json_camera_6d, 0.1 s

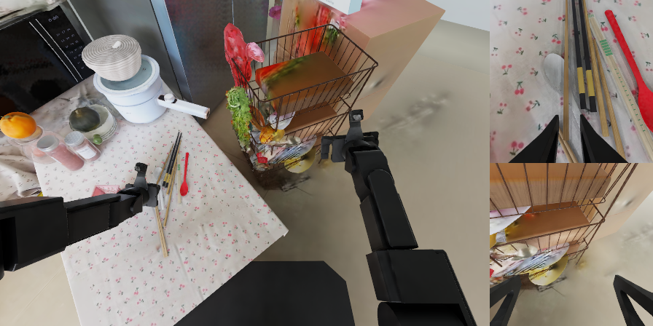R 288 -73 648, 7 -43 90, 99 -8 -12, 99. L -317 87 769, 9 -17 98, 99 11 -7, 22. Base. Camera 733, 0 -50 -86
{"right": {"position": [0.288, -0.073, 0.648], "rotation": [-0.125, -0.897, -0.424, 0.990, -0.082, -0.117], "gripper": 0.099}, "left": {"position": [-0.317, 0.087, 0.769], "rotation": [0.095, -0.979, -0.180, 0.991, 0.110, -0.075], "gripper": 0.022}, "base": [0.000, 0.000, 0.000]}

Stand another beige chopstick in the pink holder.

{"right": {"position": [0.288, -0.073, 0.648], "rotation": [-0.125, -0.897, -0.425, 0.990, -0.082, -0.117], "gripper": 0.099}, "left": {"position": [-0.317, 0.089, 0.771], "rotation": [0.095, -0.979, -0.180, 0.991, 0.110, -0.075], "gripper": 0.023}, "base": [0.000, 0.000, 0.000]}
